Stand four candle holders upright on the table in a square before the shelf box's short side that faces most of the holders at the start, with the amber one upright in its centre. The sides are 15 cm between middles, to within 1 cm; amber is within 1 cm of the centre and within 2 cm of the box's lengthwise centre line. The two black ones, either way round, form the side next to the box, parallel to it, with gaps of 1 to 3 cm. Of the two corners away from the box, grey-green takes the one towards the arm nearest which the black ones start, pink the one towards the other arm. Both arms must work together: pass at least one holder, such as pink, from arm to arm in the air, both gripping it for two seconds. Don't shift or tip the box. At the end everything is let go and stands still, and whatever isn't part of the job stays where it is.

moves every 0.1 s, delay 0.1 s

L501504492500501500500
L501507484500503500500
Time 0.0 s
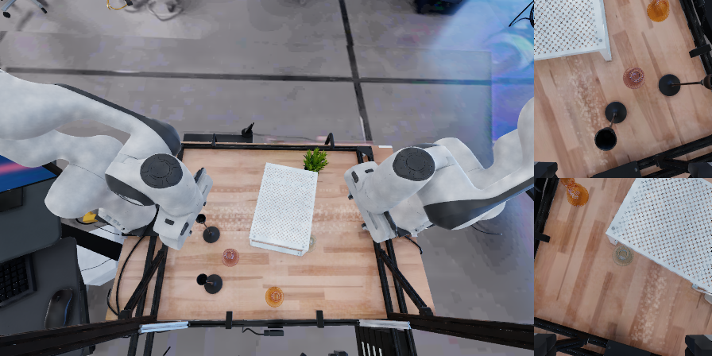C564 R570670308500600501469499595078e679584342 L454674302500600500467500405079e345590341

L502513471500508500500
L503519459499513500500
L503520461499513501500
L504522459499516502500
L505522457500520502500
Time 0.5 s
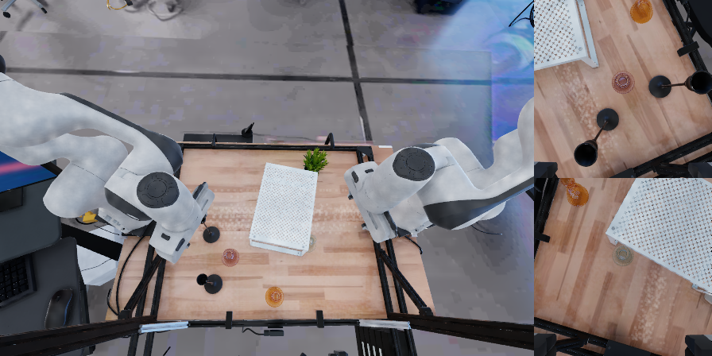C564 R570670308500600501469499595078e679584342 L454678293502600500458501409079e350588340

L506518465499517502500
L506519461500518502500
L506520458499520501500
L505517464499516501500
L504518463499515502500
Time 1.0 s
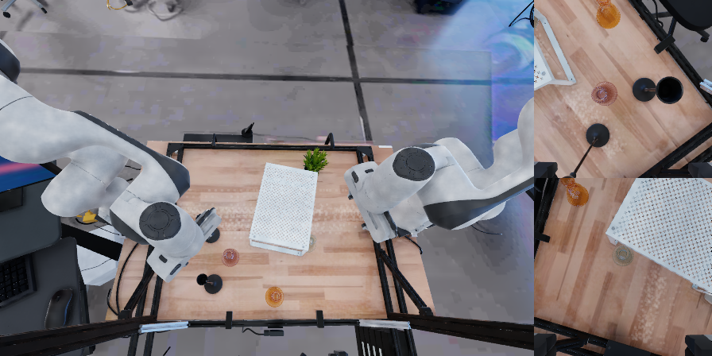C564 R570670308500600501469499595078e679584342 L455684280501600500439501421079e360585337

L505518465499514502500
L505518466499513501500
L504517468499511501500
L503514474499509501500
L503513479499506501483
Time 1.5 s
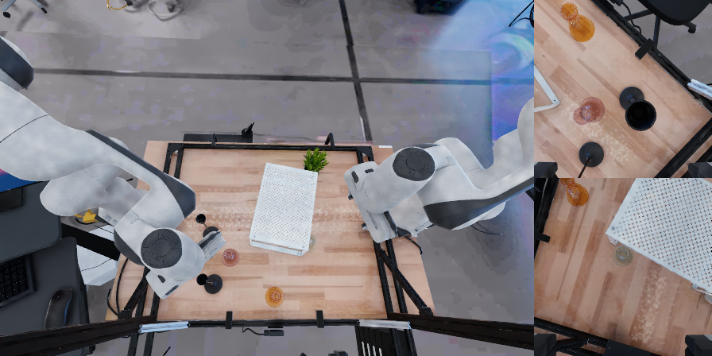C564 R570670308500600501469499595078e679584342 L456689270501600500428501431079e369583332

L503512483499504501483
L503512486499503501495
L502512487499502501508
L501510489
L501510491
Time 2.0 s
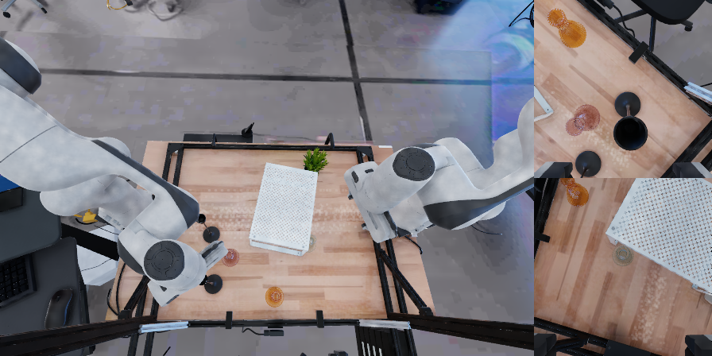C564 R570670308500600501469499595078e679584342 L457692266501600500425501433060e374583329

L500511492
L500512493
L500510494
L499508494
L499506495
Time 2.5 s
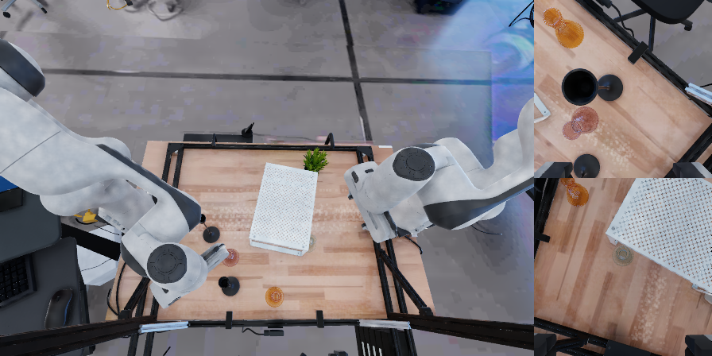C564 R570670308500600501469499595078e679584342 L457694265500600500425501434060e376583327

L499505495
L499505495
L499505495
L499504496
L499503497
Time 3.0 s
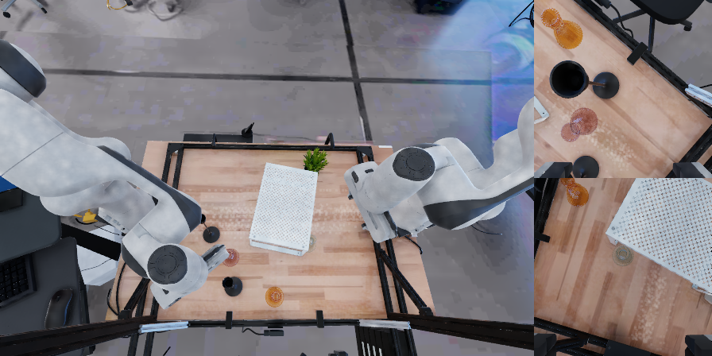C564 R570670308500600501469499595078e679584342 L457695264500600500425500434060e376583327

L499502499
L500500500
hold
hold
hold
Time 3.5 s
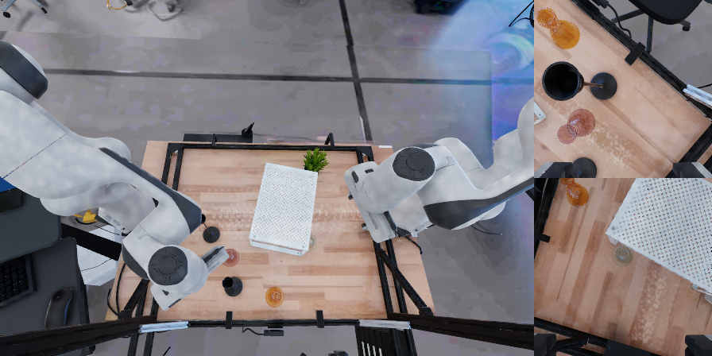C564 R570670308500600501469499595078e679584342 L457696264500600500425500434060e377583326

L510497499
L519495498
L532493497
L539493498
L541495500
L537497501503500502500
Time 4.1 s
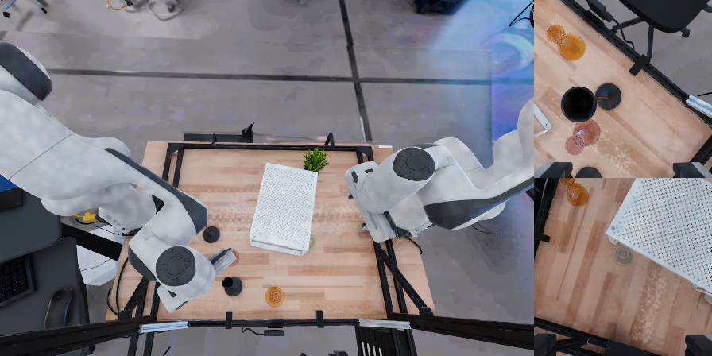C564 R570670308500600501469499595078e679584342 L463693262502600497425499434060e380583325

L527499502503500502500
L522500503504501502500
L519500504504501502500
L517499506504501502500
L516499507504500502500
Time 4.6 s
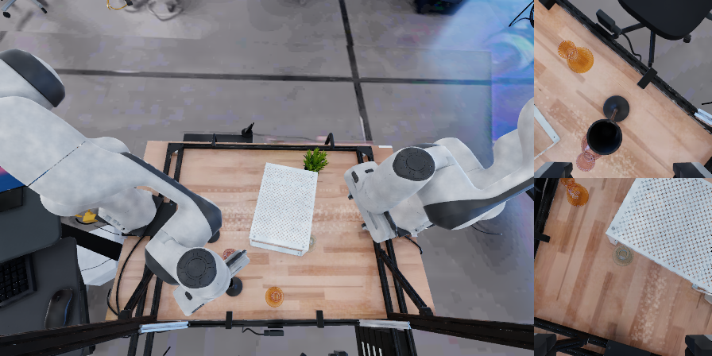C564 R570670308500600501469499595078e679584342 L472693260501600496425498434060e387584322

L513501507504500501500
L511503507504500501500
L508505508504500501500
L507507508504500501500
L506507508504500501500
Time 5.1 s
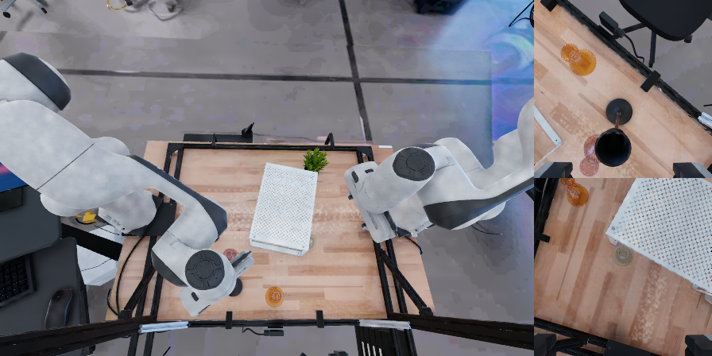C564 R570670308500600501469499595078e679584342 L475694260500600497425498434060e389584320

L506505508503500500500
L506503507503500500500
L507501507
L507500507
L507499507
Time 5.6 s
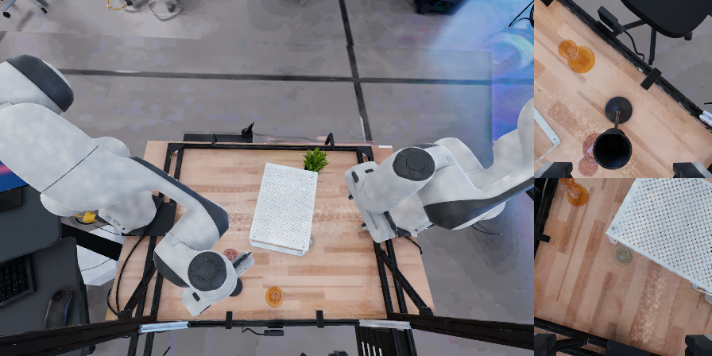C564 R570670308500600501469499595078e679584342 L474695260499600497425498434060e391584320

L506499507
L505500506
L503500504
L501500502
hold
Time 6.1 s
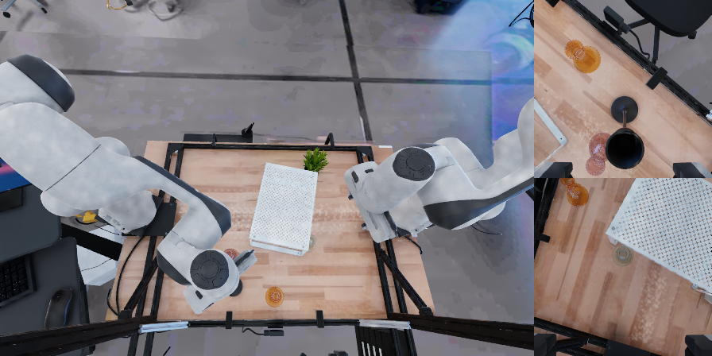C564 R570670308500600501469499595078e679584342 L476695262501600499424500435060e391584320

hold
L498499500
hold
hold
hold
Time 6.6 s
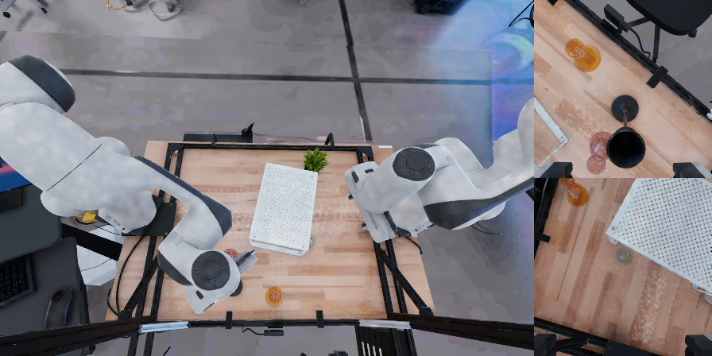C564 R570670308500600501469499595078e679584342 L476695262500600500424500435060e392585320

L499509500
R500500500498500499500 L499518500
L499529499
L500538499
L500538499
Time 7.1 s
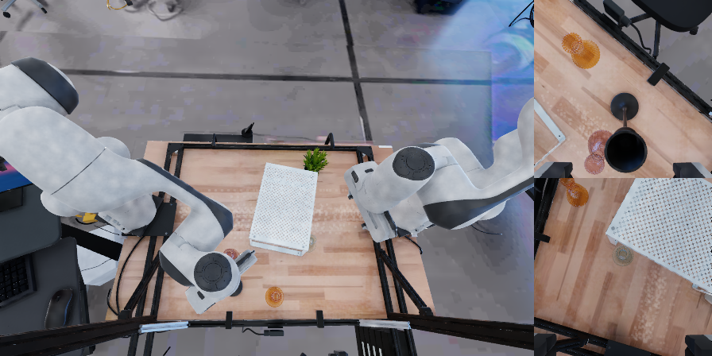C564 R570670308500600501469499595078e679584342 L476699262498600501425499434060e394585318

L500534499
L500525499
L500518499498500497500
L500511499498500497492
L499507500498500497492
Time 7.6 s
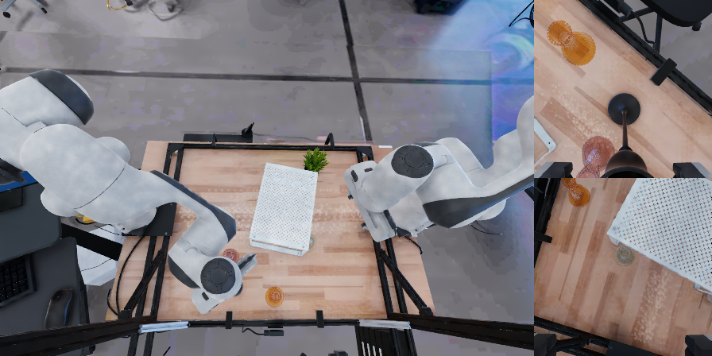C564 R570670308501600500469501595078e679584342 L476709262497600501425499434058e400587315

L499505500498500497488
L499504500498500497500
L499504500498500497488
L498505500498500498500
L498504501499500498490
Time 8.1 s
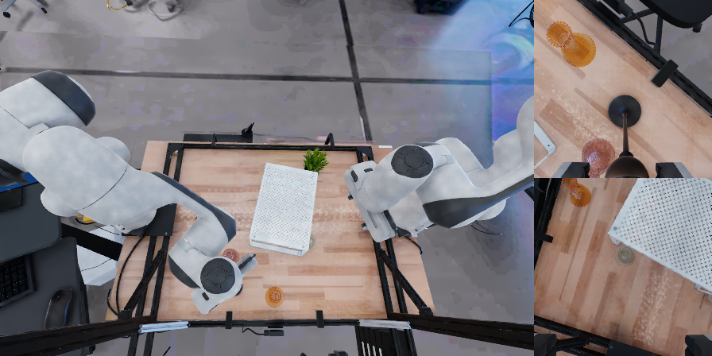C564 R570670308501600499469501595078e679584343 L476710262499600501425499434037e400588315

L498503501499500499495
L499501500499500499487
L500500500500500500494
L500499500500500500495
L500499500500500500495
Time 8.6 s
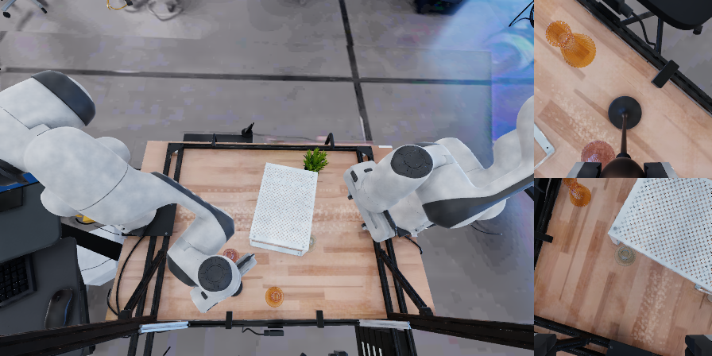C564 R570670308501600500469501595078e679584343 L476711262500600500425500434025e400587315

L500490500500500500505
L500481500
R497505493500498500500 L504472500
R494511485500497500500 L508465501
R488518475500493500500 L517465504501500501490
R483525467500489501500 L525469506
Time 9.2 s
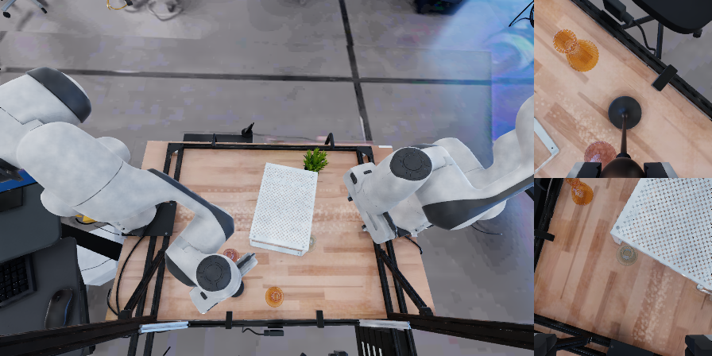C564 R570671306502600499467501595078e677583342 L477707261502600499425501434025e399587316

R480528464501488501500 L529476508
R478530462501485501500 L534483512501502503490
R477531461501483501500 L538489514501503503490
R477529462500483501500 L539493514501503503490
R476530462500481501500 L533496517501502503490
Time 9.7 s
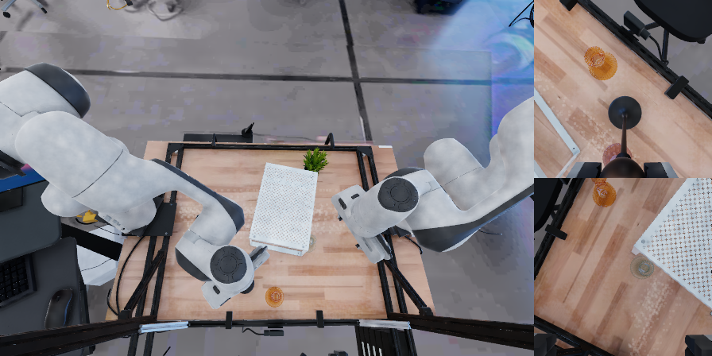C564 R565680294502600500452501588078e663578339 L487700265503600499426501433025e399587317

R475530462499480501500 L526497519501502504490
R478526468499482501500 L517497517501503504490
R477527468499481501500 L509497523501503503490
R475528467499479502500 L504498529501503503490
R478523472499483502500 L500498527501503503490
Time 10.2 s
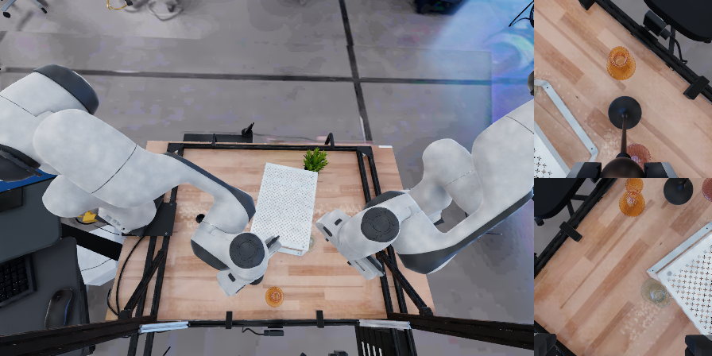C564 R559689283502600500432501574078e646577331 L495700272502600499426501433025e402588317

R475525471500481502500 L497501528500503503490
R473527471500479502500 L494502527500503502490
R476523476500482502500 L494500521
R473526475500481502500 L494502518
R470528475500479502500 L495504516
